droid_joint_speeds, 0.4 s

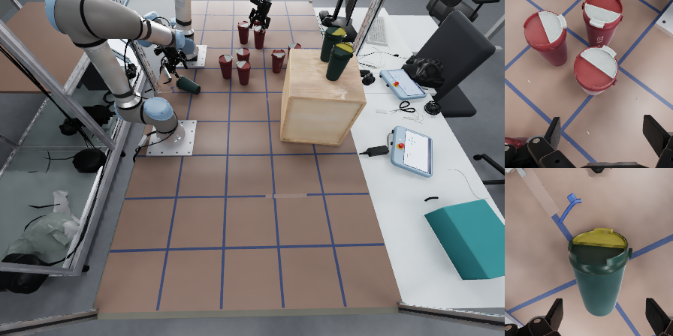R joints 169 -88 126 -122 -108 -71, 30 32 121, 28 -15 -95, 48 87 1, 89. L joints -76 -103 -92 -102 78 156, 479 290 226, -37 -31 -88, -65 76 1, 88. Camera 422 -1121 993, 2 48 -87, 100 -2 1

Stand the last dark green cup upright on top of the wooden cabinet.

[0.00, 0.00, 0.00, 0.01, -0.01, 0.01, 0.00, 0.07, 0.05, -0.16, 0.27, 0.07, -0.14, 0.00]
